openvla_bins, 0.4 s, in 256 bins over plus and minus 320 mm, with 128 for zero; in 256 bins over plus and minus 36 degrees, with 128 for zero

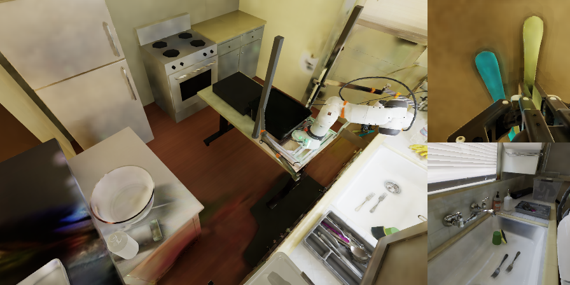R 1327 -113 1788, 14 55 82, -8 -82 57, 11. Camera 1348, 0 -62 -78

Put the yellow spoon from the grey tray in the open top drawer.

128 128 129 128 128 128 71
